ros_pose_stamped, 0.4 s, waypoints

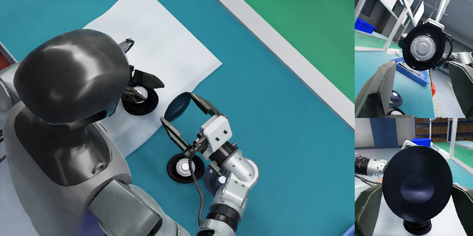R 213 -1 184, -8 99 11, 99 8 -7, 68. L 196 69 168, 33 -88 35, -87 -13 48, 56. Camera -51 -319 1230, 22 27 -94, 78 -63 0
right_pose: {position: {x: 0.2129, y: -0.0009, z: 0.1836}, orientation: {x: -0.470, y: -0.474, z: -0.487, w: 0.563}}
right_gripper: {position: 0.0683}
left_pose: {position: {x: 0.1963, y: 0.0685, z: 0.1682}, orientation: {x: 0.538, y: -0.186, z: 0.527, w: 0.631}}
left_gripper: {position: 0.0560}

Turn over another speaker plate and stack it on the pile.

right_pose: {position: {x: 0.2077, y: 0.0077, z: 0.1895}, orientation: {x: -0.459, y: -0.457, z: -0.495, w: 0.579}}
right_gripper: {position: 0.0503}
left_pose: {position: {x: 0.1957, y: 0.0559, z: 0.1769}, orientation: {x: 0.512, y: -0.186, z: 0.524, w: 0.654}}
left_gripper: {position: 0.0548}
